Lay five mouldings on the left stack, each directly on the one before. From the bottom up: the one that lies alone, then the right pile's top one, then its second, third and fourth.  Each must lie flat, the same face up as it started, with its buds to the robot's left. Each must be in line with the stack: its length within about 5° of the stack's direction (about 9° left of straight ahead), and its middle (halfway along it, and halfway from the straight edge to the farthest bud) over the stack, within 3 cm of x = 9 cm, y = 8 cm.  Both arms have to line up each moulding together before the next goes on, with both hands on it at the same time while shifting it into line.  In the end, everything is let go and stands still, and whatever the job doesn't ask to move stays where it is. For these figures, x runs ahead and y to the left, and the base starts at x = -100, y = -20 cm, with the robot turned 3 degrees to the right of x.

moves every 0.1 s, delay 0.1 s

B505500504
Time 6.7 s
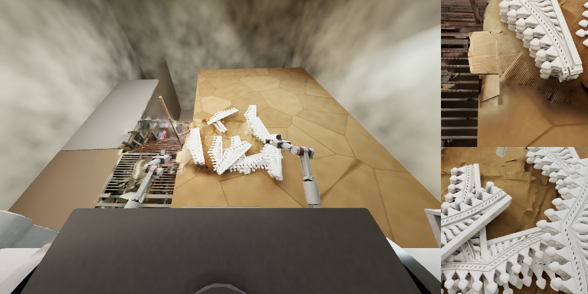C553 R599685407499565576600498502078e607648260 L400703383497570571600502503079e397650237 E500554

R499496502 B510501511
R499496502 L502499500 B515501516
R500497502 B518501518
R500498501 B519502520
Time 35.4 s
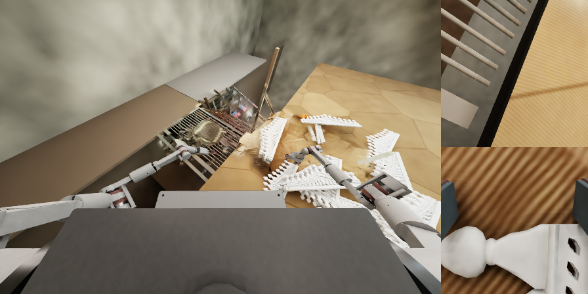C553 R652735389522593531581500441063e647625284 L484703384548579537588456481079e385634288 E500554

B483508506
B483508505
B484508505
B484509506
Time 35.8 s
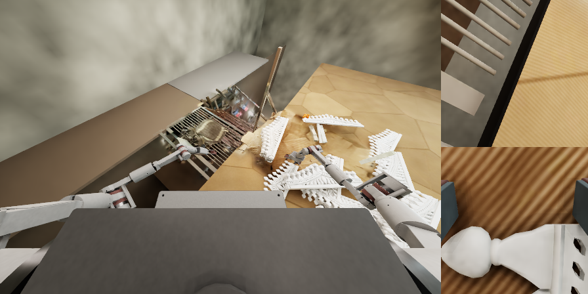C553 R652735389522593531581500441063e647625285 L484703384548579537588456481079e384634288 E500554

B483509506
B483509506
B483508506
B483508506
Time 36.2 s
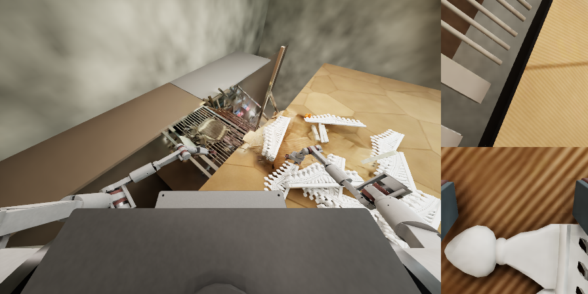C553 R652735389522593530581500441063e647625285 L484703384548579537588456481079e385634288 E500554

B483508506
B483508506
B483509506
B483509506
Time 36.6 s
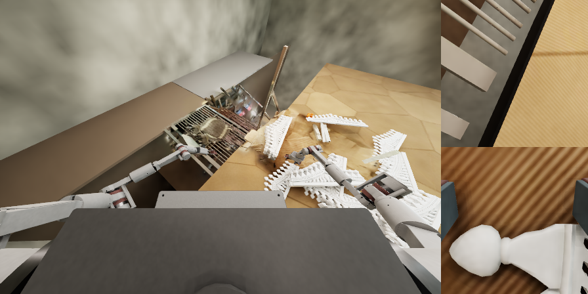C553 R652735389522593530581500441063e647625284 L484703384548579537588456481079e385634288 E500554

B483509506
B483509506
B483508506
B483508506
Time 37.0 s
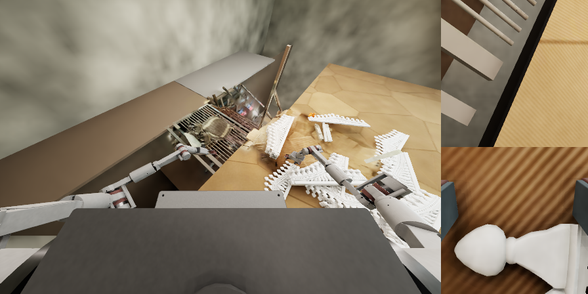C553 R652735389522593530581500441063e647625285 L484703384548579537588456481079e385634288 E500554

B487506504
B492504502
hold
hold
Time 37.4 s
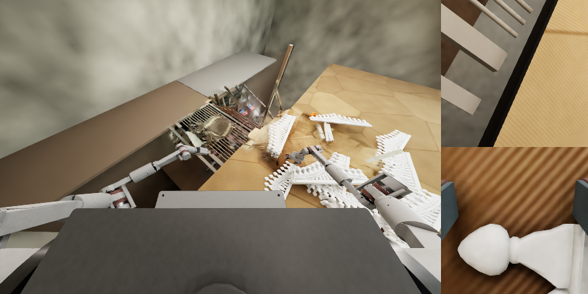C553 R652735389522593530581500441063e647625285 L484703384548579537588456481079e385634288 E500554

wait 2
R501498501
R501496502
R503490503
R503485504
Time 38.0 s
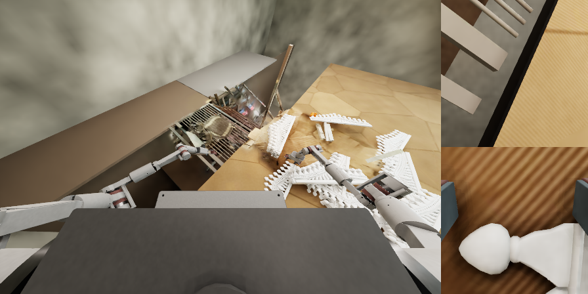C553 R652733389522593530581499442063e648624284 L484703384548579537588456481079e385634288 E500554

R495474499500500500506 L500502500e506505495
R487464494500499500506 L500502501e507506495
R478458497502497501506 L500503501
R472455500502496503500 L499505503
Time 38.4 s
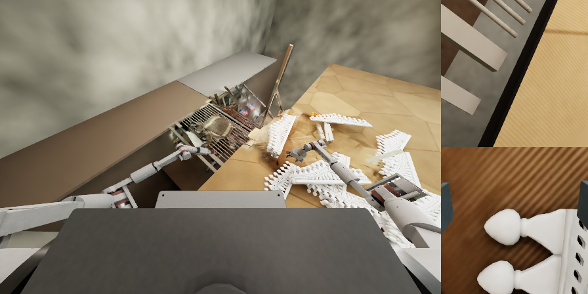C553 R646719387521593531582501443068e653621282 L484703384548579537588456481079e386634287 E500554

R466461502502494503500 L499505504500501500500
R462467503502494503500 L498505504
R453481503502493504506 L498503505500502500500
R447495504503492505506 L498502506
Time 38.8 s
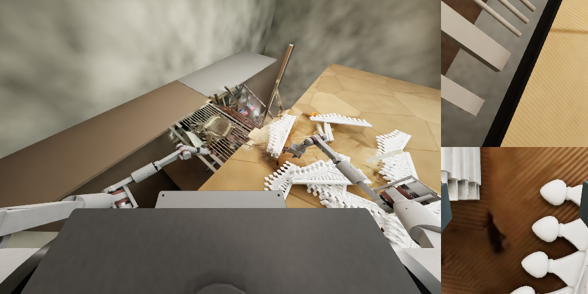C553 R629705388513593535586507450070e656620281 L483706385550579536587455479079e386634289 E500554

R443499503503491505506 L498500507
R443501502503491505500 L498501506500502501500
R443501502503492505500 L498501506
R443501502502492505500 L497500507e504500502
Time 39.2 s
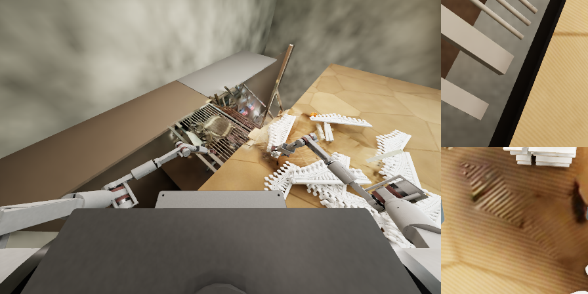C553 R604704389501592540591516462075e650623283 L482706388549580535587456478079e386632291 E500554

R442500503502491505500 L498501506500502500500
R442500503503491505500 L499501506
R442500502503492505500 L498501507
R442501501502492505500 L498501506500502500500
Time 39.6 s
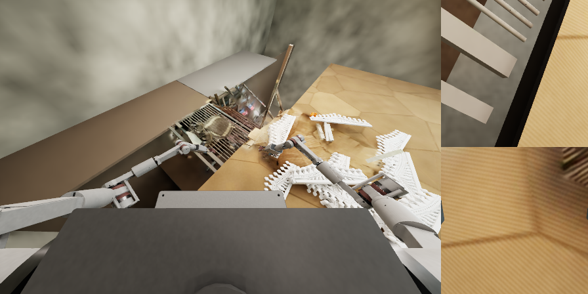C553 R580704390488590543593524474075e643627286 L481706390550580534587456476079e387631293 E500554

R442501502502491505500 L498501506
R442500502503491505500 L498501507
R442500502503492505500 L498501506500502500500
R442501501502492505500 L498501506
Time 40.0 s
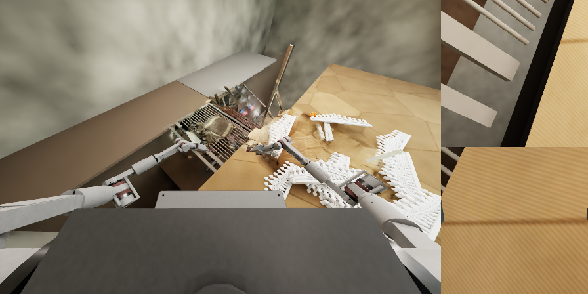C553 R554704390476587544594532488075e633630289 L481706393551580532586455474079e387629296 E500554

R443501502503491505500 L498502507
R443503502503491505500 L499504506500502500500
R448516501502492505500 L499516505
R452526501502493504500 L498527505
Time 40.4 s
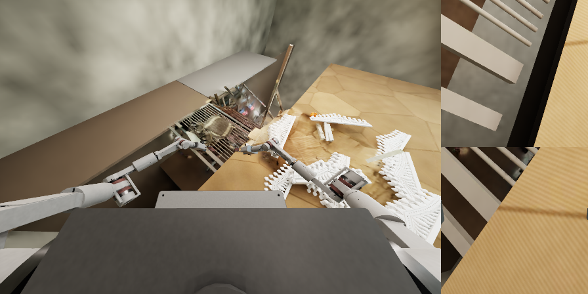C553 R530707391463582544591540502075e620633292 L479709396552579532585456472079e389627298 E500554

R455532500502494503500e459512499 L499533504500501500500
R456535500501494504500e456511497 L500536503
R468527498500496503500 L500527501500501500500
R480515500500498502500 L501516501
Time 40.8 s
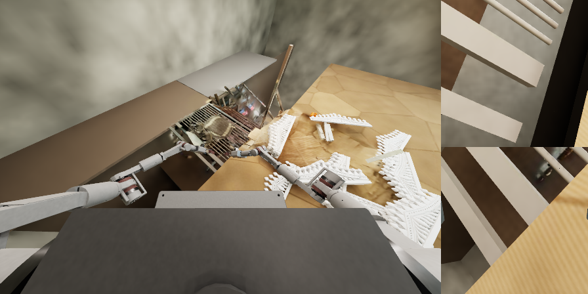C553 R513720390456580541589544510075e607636292 L478723397552580531585456471079e394627300 E500554

R491507500 L501508501
R498502500 L502502499
hold
hold
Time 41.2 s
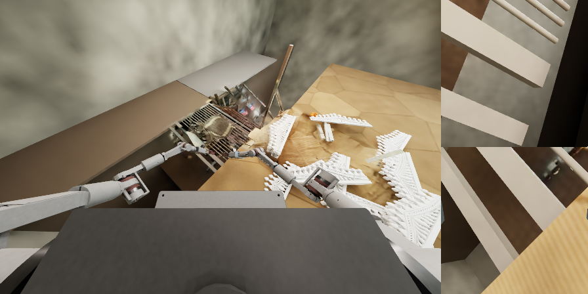C553 R512722391455579541589545510075e603636292 L479724398552579531585455471079e396627300 E500554

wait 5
B495502495
B491505489
B488508484
B486509482
B485509481
B485509480
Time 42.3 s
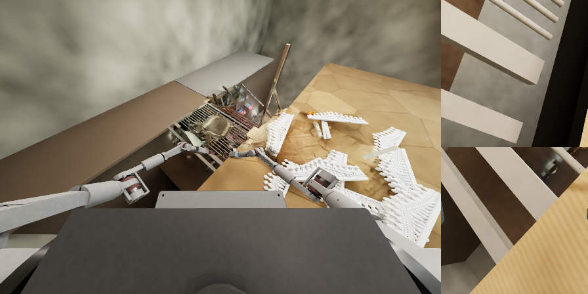C553 R512722391455579541589545510075e603636293 L479724398552579531585456471079e396627300 E500554

B485509480
B485510480
B485510480
B485510480
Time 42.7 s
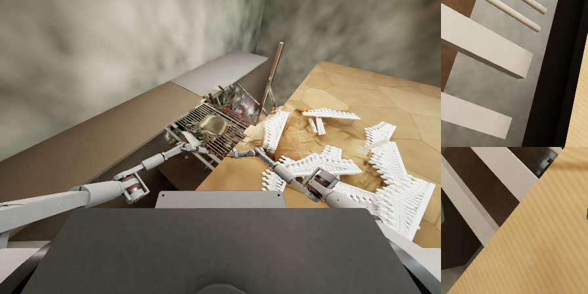C553 R512722391455579541589545510075e603636293 L479724398552579531585456471079e396627300 E500554

B485509480
B485509480
B485509479
B485509479
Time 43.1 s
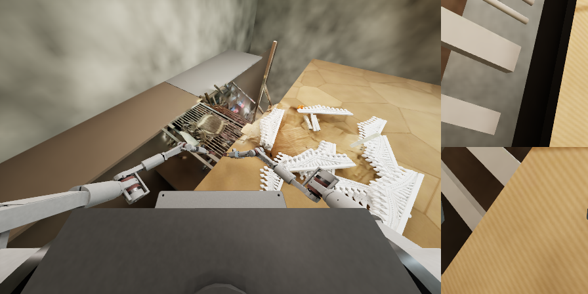C553 R512722391455579541589545510075e603636293 L479724398552579531585456471079e396627300 E500554

B485510479
B486510480
B486510480
B486509480
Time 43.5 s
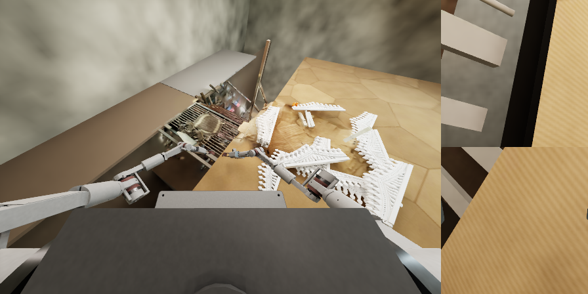C553 R512722391455579541589545510075e603636293 L479724398552579531585456471079e396627300 E500554

B485509480
B488502480
B491495479
B493488479
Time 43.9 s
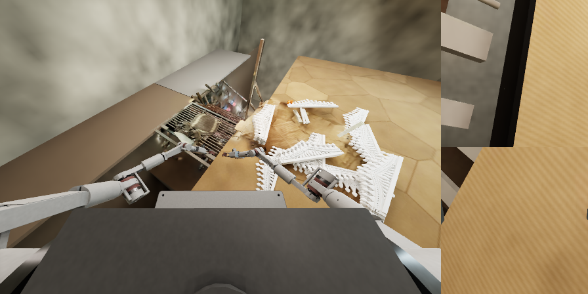C553 R512722391455579541589545510075e604636293 L479724398552579531585456471079e397627301 E500554

B495483479
B496482479
B496481479
B497482479
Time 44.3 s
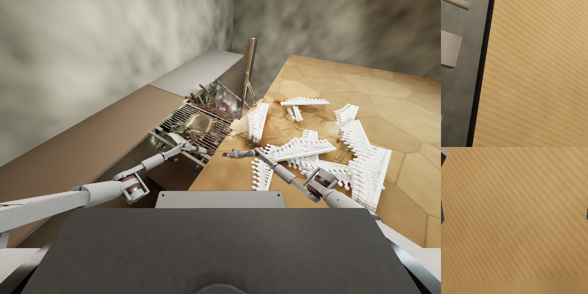C553 R512722391455579541589545510075e603636293 L479724398552579531585456471079e396627300 E500554

B497482479
B497482479
B497482479
B497482479
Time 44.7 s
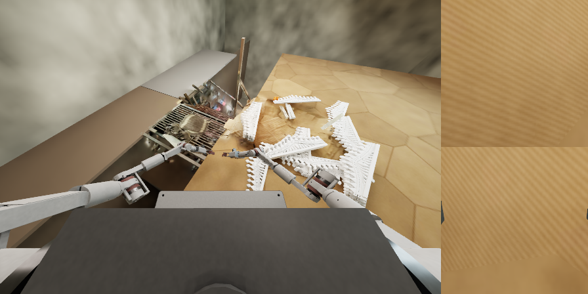C553 R512722391455579541589545510075e603636293 L479724398552579531585456471079e396627300 E500554

B496481479
B496481479
B496481479
B497482479
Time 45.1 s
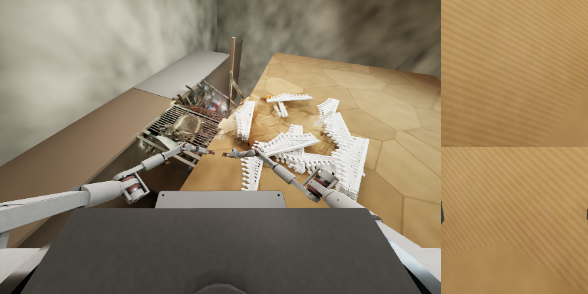C553 R512722391455579541589545510075e603636293 L479724398552579531585456471079e396627300 E500554

B497482480
B497482479
B497482479
B497482479
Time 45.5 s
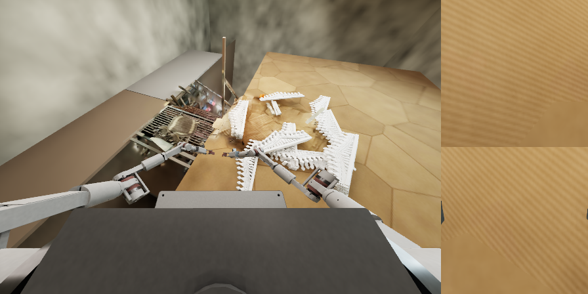C553 R512722391455579541589545510075e603636293 L479724398552579531585456471079e396627300 E500554

B497482479
B497482479
B497481479
B497481479
